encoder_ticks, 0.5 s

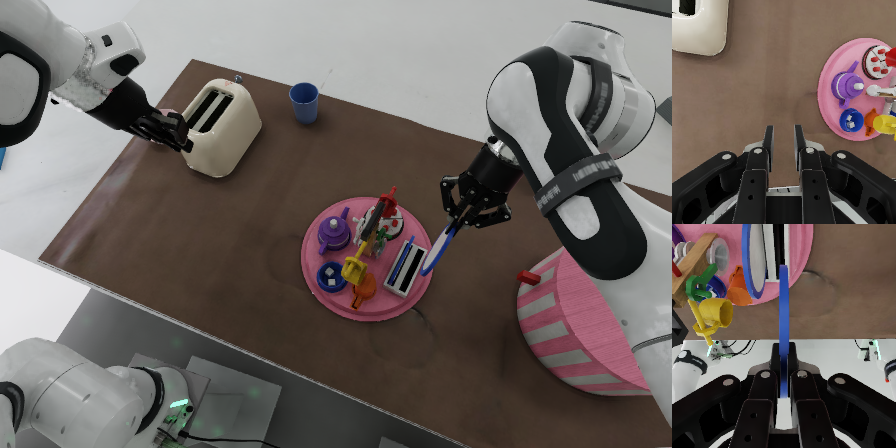R joints 26 21 -6 -75 21 74 30, 487 -98 259, -45 16 -88, -16 -98 -10, 7. L joints -9 -36 9 -128 -8 108 -2, 428 399 346, 25 -22 -94, 6 -97 24, 21. Camera 151 -4 859, 40 16 -90, 36 -93 -1
2345,2290,1978,1197,2288,2890,2392,7,1945,1642,2149,592,1954,3271,2028,21

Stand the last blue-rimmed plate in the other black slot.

2375,2405,1986,1287,2260,2867,2431,0,1945,1642,2149,592,1954,3271,2028,21
